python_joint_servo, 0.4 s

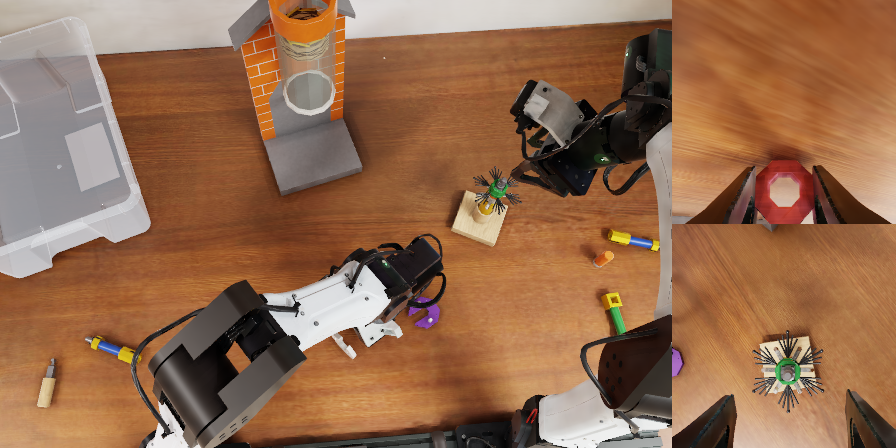R joints -14 96 96 -78 -28 -66, 356 -256 234, 29 41 -86, 81 -58 0, 53. L joints -56 115 70 -44 -31 91, 271 7 17, 42 27 -87, -55 83 -1, 27. Camera 23 29 893, 37 -3 -93, -8 -100 0
right.servo_j([-0.252, 1.682, 1.684, -1.356, -0.483, -1.145])
right.gripper.move(0.053)
left.servo_j([-0.980, 2.000, 1.228, -0.762, -0.544, 1.588])
left.gripper.move(0.027)

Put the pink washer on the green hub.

right.servo_j([-0.307, 1.653, 1.497, -1.037, -0.574, -1.233])
right.gripper.move(0.054)
left.servo_j([-0.973, 1.934, 1.368, -0.903, -0.478, 1.513])
left.gripper.move(0.024)
